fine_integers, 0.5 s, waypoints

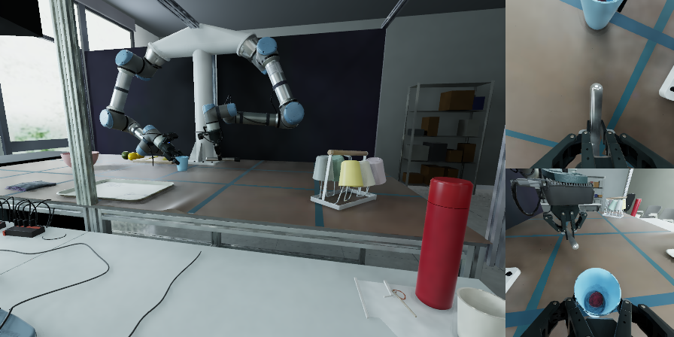R 350 9 49, 12 77 -62, 99 -15 0, 71. L 283 226 76, -6 19 -98, -95 -31 0, 23. Camera 1677 753 282, -96 -22 -18, -22 97 0
35001,931,4933,-18317,-15669,-8788,7137,28309,22557,7576,-24404,17718,2427,2261

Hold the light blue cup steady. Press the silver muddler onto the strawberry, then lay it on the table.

34994,942,4946,-18308,-15671,-8791,3178,27677,23678,6258,-24019,17500,3192,1
